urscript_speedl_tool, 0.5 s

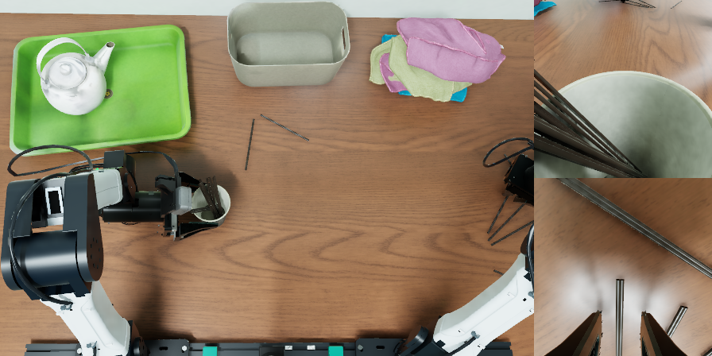R 539 884 276, 0 100 0, 83 0 -56, 21. L -81 840 230, 97 23 7, 7 0 -100, 66. Camera 904, 3 94 33, 100 -3 0

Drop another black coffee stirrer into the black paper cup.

speedl(in_tool([-0.007, 0.000, 0.024, 0.00, -0.02, 0.00]), a=5) # right
rq_move(195) # right
speedl(in_tool([0.000, 0.000, 0.000, 0.00, 0.00, 0.00]), a=5) # left
rq_move(72) # left
